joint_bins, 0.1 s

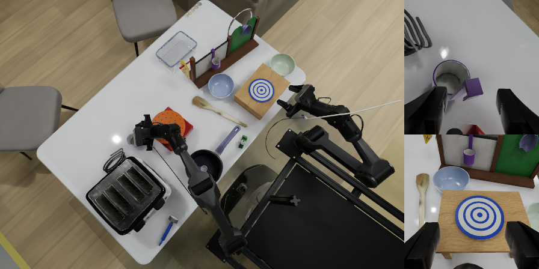R joints -15 30 -36 15 40 -17, 206 -301 245, 84 -7 -54, -3 -100 8, 61. L joints -20 147 -136 46 58 -93, 611 199 107, 66 37 -66, 66 -70 27, 48. Camera 216 227 1154, 16 -19 -97, -77 -64 0

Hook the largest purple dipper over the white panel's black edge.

128 128 128 128 128 128 182 128 127 131 129 126 126 140
